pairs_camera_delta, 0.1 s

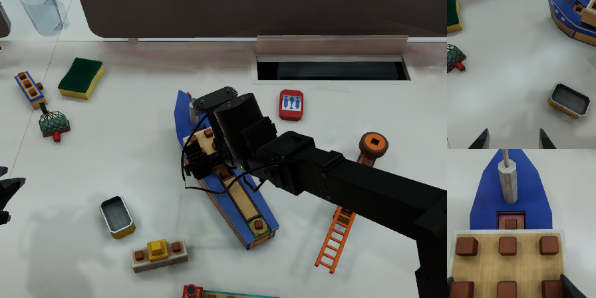R -12 -8 758, -34 -12 93, 88 -39 27, 77. L -321 43 617, 39 -18 90, 86 42 -29, 35. Camera 719, 0 -57 -82

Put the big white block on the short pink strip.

R: position x=+2 y=+4 z=+1 rotation rx=-0.7 ry=+0.3 rz=-0.2 grip=-41 | L: position x=+0 y=+0 z=+0 grip=+1
